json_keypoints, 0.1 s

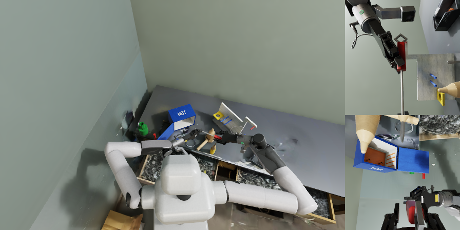R 354 -253 296, 44 75 -49, -87 49 -3, 40. L 407 -159 289, 43 -90 1, 1 -1 -100, 5. Camera -161 42 1340, 56 -2 -83, -6 -100 -2
{"right": {"points": [300.5, -343.3, 355.3, 379.8, -268.2, 297.2, 327.8, -238.5, 295.4]}, "left": {"points": [356.0, -50.4, 287.0, 407.2, -159.1, 276.1, 406.9, -158.9, 301.0]}}

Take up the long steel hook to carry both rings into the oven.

{"right": {"points": [301.6, -339.7, 350.9, 380.7, -264.7, 292.3, 328.3, -234.9, 290.7]}, "left": {"points": [356.4, -50.4, 287.1, 407.4, -159.1, 278.6, 407.1, -159.0, 298.6]}}
